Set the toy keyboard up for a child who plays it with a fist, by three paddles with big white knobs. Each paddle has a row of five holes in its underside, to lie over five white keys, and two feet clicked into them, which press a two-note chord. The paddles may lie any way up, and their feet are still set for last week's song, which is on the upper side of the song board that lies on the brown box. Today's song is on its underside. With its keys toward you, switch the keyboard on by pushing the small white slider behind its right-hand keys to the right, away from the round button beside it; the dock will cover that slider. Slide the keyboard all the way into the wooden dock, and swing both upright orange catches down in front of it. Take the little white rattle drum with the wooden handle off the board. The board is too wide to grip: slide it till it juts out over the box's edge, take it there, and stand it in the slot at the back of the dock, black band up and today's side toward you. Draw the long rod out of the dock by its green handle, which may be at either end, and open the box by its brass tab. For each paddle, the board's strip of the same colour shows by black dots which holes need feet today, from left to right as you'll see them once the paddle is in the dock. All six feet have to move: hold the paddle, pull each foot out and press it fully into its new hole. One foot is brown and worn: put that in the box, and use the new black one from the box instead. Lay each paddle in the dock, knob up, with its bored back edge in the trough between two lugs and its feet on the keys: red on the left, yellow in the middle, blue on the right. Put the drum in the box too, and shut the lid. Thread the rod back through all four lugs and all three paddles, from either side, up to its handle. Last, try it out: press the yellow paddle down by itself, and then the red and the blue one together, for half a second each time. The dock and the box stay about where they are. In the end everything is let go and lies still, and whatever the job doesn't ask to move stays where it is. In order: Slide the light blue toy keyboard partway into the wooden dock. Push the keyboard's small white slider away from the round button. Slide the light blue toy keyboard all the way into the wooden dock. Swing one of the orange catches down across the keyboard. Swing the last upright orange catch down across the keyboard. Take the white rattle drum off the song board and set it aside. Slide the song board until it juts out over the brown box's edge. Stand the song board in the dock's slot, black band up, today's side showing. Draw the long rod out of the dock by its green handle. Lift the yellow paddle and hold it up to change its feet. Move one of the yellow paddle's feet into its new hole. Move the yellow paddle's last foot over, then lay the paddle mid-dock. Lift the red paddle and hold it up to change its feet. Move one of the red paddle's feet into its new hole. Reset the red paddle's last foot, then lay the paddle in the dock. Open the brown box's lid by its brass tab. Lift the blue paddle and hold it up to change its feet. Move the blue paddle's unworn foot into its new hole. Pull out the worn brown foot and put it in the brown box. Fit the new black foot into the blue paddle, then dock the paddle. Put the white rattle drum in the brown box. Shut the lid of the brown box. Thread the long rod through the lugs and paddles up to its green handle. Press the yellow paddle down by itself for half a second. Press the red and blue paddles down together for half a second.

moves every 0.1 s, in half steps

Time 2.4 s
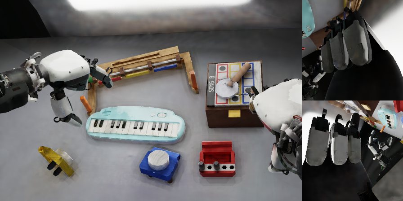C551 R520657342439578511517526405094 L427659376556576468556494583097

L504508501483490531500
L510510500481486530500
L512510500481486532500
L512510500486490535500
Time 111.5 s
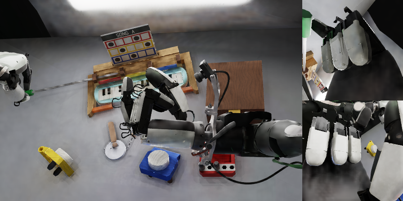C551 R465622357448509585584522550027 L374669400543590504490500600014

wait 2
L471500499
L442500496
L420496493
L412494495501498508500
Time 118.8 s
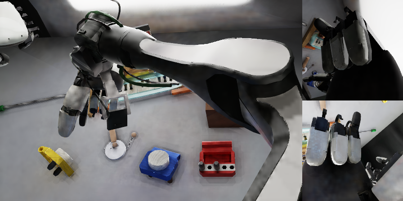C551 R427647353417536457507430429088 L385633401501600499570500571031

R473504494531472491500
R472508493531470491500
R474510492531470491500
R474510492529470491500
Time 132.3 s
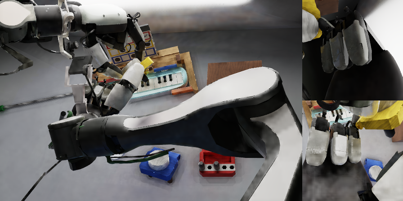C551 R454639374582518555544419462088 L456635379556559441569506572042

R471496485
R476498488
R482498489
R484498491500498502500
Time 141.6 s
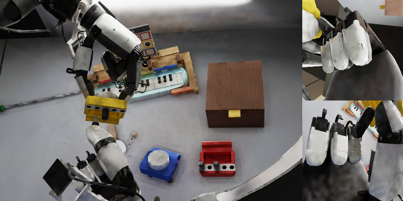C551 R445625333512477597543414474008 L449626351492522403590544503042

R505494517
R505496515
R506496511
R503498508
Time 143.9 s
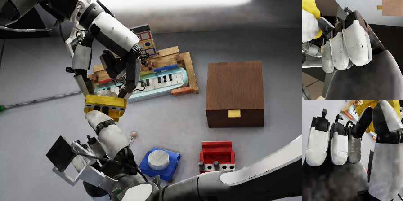C551 R445624341510480597544413477005 L449626352493523403590544505042

R502494498 L501498496
R501496494504500499499 L501498496
R499496494
hold
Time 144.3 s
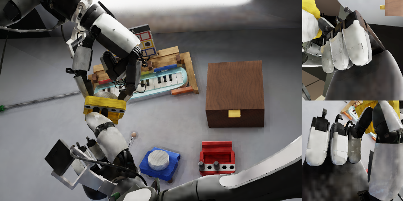C551 R445623340510478597544414476005 L449626351492522403589545502042

hold
hold
hold
hold
R500500500500500500530
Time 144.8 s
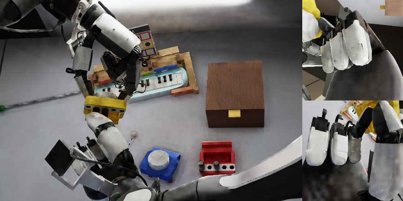C551 R445623340510477597544414475006 L449626351492522403589545503042

R500500500500500500530
R500500500500502500521
R500502500498500500514 L497504505
R500502498498500500509 L497504505
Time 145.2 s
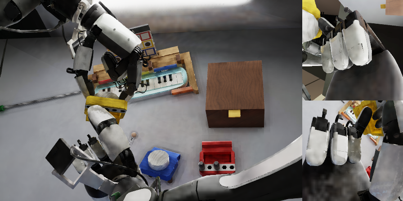C551 R445623340511476596543414474022 L450625351492521403590544502042

R498502498498500500507 L497502505
R498502498498500500506
R500500498500500500505
R500500498500500500505
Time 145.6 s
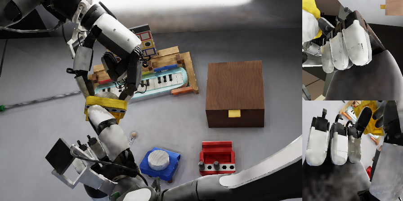C551 R445623340511477597543414474024 L450626351492522403590544502042

R500504490500500500505
R499504482
R498506478
R496506476
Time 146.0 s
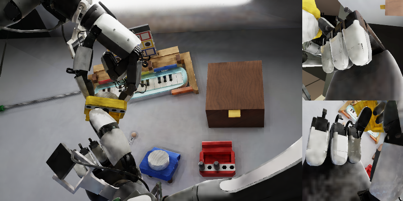C551 R446623338512476596543414473024 L449626351492522403590545502042

R494506479
R497504480
R497504482
R497504484
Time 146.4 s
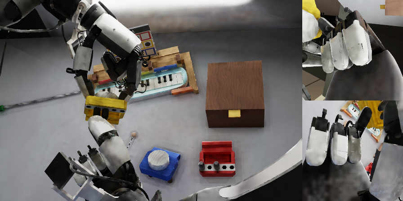C551 R446624335512476596543414473024 L449626351492522403590544502042

R496502490
R497502494
R497500496
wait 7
R508504501
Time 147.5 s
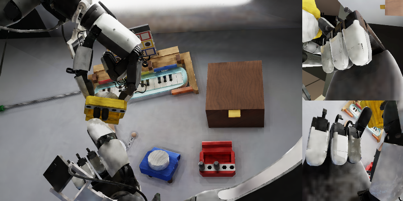C551 R445624334512476596543414474024 L449626351492522403590544502042

R514508502502500500500
R517508503
R517508505504500497500
R517506505506500497500
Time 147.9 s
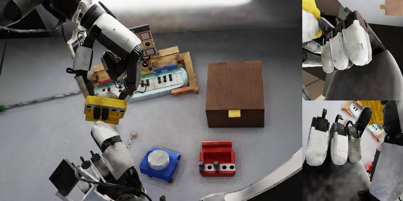C551 R447625333511475596544414473024 L449626351492522403590544502042

R519508505
R515506506
R509504507
R505502505
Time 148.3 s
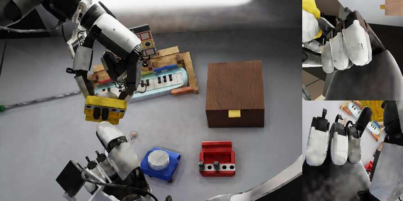C551 R449626334511474596543414472024 L449626351492522403590544502042

R503500504
R503500504
R503500504
R503500504
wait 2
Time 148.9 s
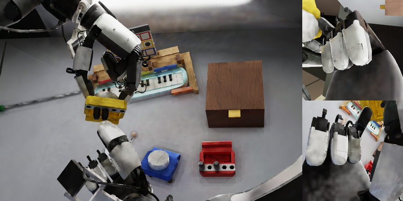C551 R449626334511474596543414472024 L449626351492522403590544502042

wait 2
R500498512502498500500
R501496520
R504494522
R503494520
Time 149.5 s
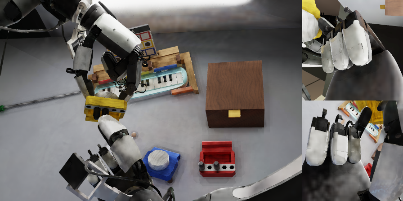C551 R449626337510473596543414472024 L449626351492522403590544502042

R501496516
R501494516
R502496514
R502496514
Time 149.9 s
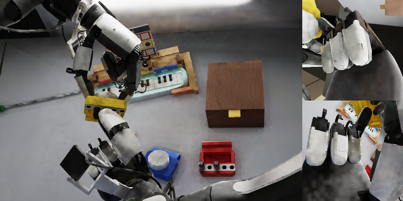C551 R449625339510473596543414472025 L449626351492522403590544502042

R502498512
R499496508500500502473
R500498502500500502473
R500498500500500500485
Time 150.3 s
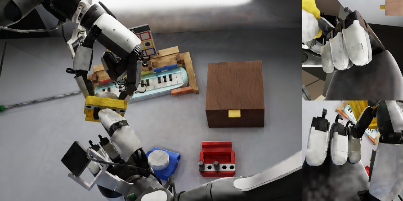C551 R450625341510473596543414472010 L449626351492522403590545502042

R500500500500500500493
R500498500500500500493
R500500500500500500493
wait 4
R496502487
R492504475
R492506477
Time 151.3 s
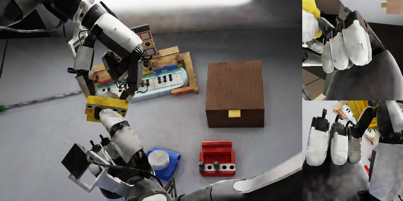C551 R450624340511471595542415469010 L450625350491521403590544501042

R492508475
R491510473496496503493 L496502503
R494510475
R495506481502500502493
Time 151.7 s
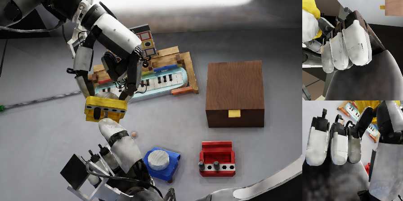C551 R450626336511472595543415470010 L449626351492522403589545502042

R495504481506504501493
R494506479508504501493 L504500497
R493506481508504501493
R494506487
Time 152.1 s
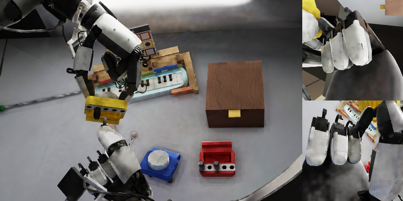C551 R449626333513467593542417465010 L450626351492522403590544502042

R495504495
hold
hold
hold
R514508502496498501493
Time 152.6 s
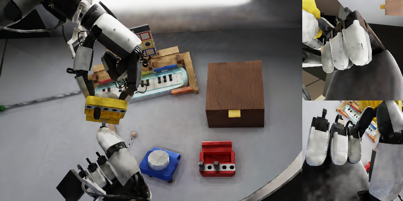C551 R449627332513467594543417465010 L450626351492522403590544502042

R529512505494496499493
R530510507493498497493
R532506511495500497493
R521506507494498499493
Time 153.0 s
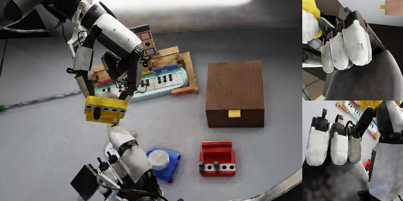C551 R453629334512471595543415468010 L450626351492522403590544502042

R519506505
R517504503496498499493
R511502506
R508498513
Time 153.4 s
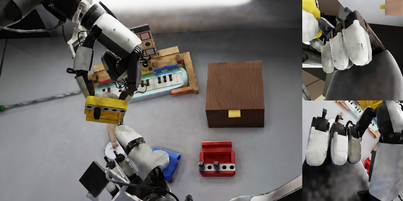C551 R456630335510474596543414472010 L450626351492522403590544502042

R505496515
R502496514
R503498508
R503498504
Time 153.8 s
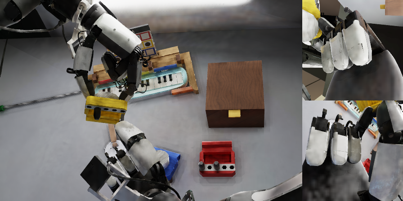C551 R456629336510474596543414472010 L450626351492522403590544502042

hold
hold
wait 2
R499498506
R500496512
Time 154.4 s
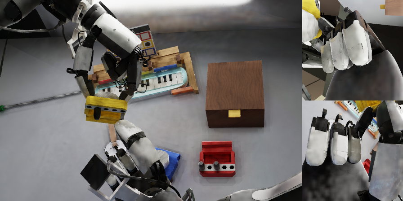C551 R456629337510474596543414472010 L450626351492522403590544502042

R502494522
R505494528
R505494530
R505492528 L501496494
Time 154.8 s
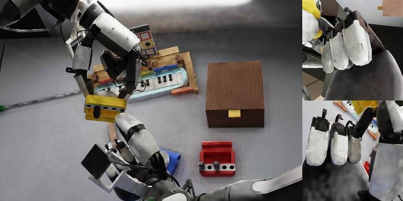C551 R456629341510475596544414473010 L449626352493522403589545504042

R506490525 L501498496
R505496515 L500500498
R504494510 L501498496
R504494510 L501498494
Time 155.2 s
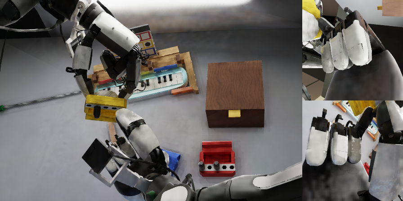C551 R456629342509476597544414474010 L449626352493523403589545504042

R503496504 L501498496
R500498498 L501498496
R499498492 L501498496
R498500490
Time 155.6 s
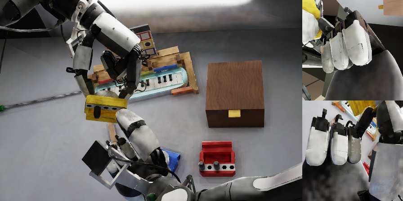C551 R456628342510474596543414473010 L449626352493522403590544503042

R499500494
hold
hold
hold
hold
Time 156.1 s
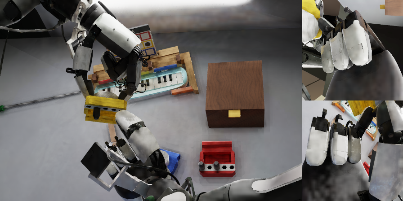C551 R456628341510474596543414472010 L449626351492522403590544502042

R500500500500500502525
R500500500500500502525
R500500500500500500517
R500502500500500500511 L499502504
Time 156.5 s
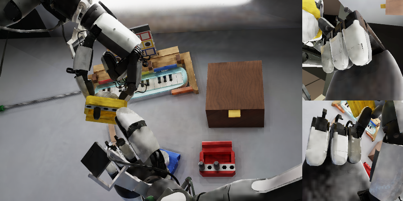C551 R456628341510473596543415472021 L450625351492521403590544502042

R500500500500500500508 L499502504
R500500500500500500506
R500500500500500500505
R500500500500500500505
R500500500500500500505
R500502490500500500505
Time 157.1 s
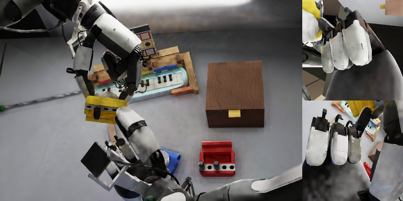C551 R456628341511473596543415471024 L450626351492522403590544502042

R499504482500500500505
R498506478
R494504479
R494504479
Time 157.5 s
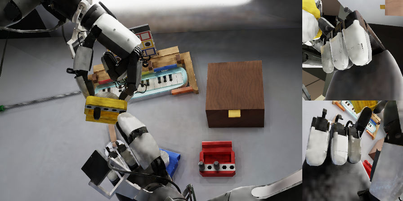C551 R457629338511473596543414471024 L450626351492522403590544502042

R495504481
R495504481
R495502485
R496502489
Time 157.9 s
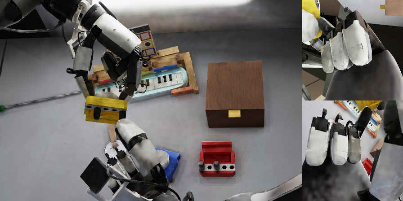C551 R456629336511473596543414471024 L449626351492522403590544502042

R497500494
R497500496
R497500496
R497500496
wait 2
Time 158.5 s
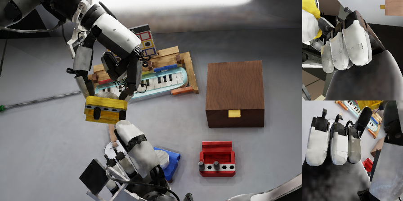C551 R456629335511473596543414471024 L449626351492522403590544502042

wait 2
L501510520518504497490
L501522542534508496490
L503524552538508496490
L504522548537508494490
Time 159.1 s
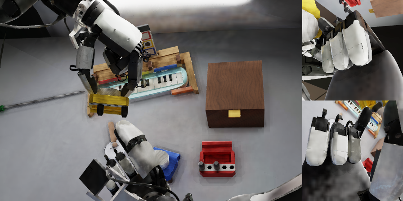C551 R456630335511473596543414471025 L449630359487543410591541506042

L506522548537508494490
L504522548537508494490
L502524550538508496490
L500526549538508496490
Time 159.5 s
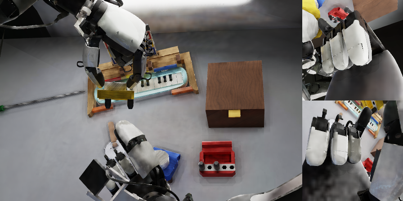C551 R456630335511473596543414471025 L450636369482565426593536509042

L500526549537508494490
L500526549537508494490
L498528549538506496490
L498528549538506496490
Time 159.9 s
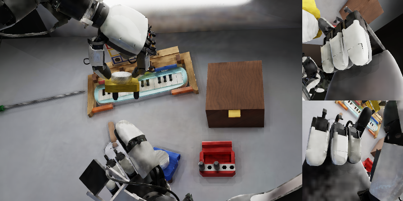C551 R456630335511473596543414471025 L451641379481583448595529511042

L498528549537508494490
L496528549537508494490
L496528549538506496490
L498528547535506494490
